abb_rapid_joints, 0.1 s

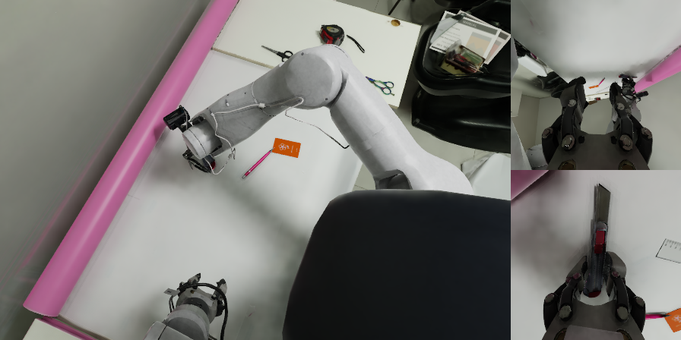R joints -149 64 115 -81 84 36 5, 547 -320 18, 37 -20 -91, -47 -88 0, 29. L joints 152 44 -158 -125 -171 13 43, 323 34 164, 12 -46 -88, 99 -4 16, 40. Camera 211 23 917, 15 -35 -92, -92 -39 0
T_ROB_R: MoveAbsJ [-149.3,63.8,114.7,-81.1,84.2,35.6,4.9], vmax, fine, tool0;
T_ROB_R: g_MoveTo 29.3;
T_ROB_L: MoveAbsJ [152.5,43.9,-158.0,-125.4,-171.4,13.4,42.7], vmax, fine, tool0;
T_ROB_L: g_MoveTo 39.8;

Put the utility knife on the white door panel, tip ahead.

T_ROB_R: MoveAbsJ [-142.5,61.5,112.8,-85.0,81.9,36.2,8.5], vmax, fine, tool0;
T_ROB_R: g_MoveTo 0.0;
T_ROB_L: g_MoveTo 40.1;
